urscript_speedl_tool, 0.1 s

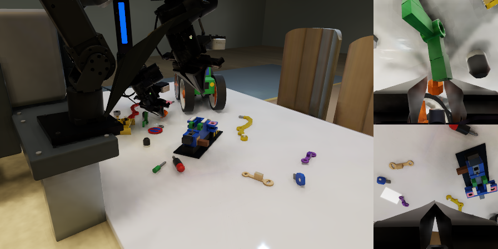R 31 159 608, 33 91 27, -65 2 76, 0. L -107 365 1013, 35 82 45, -78 -1 63, 24. Camera 383, 0 37 93, 100 0 0

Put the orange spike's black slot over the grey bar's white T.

speedl(in_tool([0.000, 0.000, 0.000, 0.00, 0.00, 0.00]), a=5) # right
rq_move(255) # right
speedl(in_tool([0.004, -0.002, 0.032, 0.00, 0.00, 0.00]), a=5) # left
rq_move(182) # left
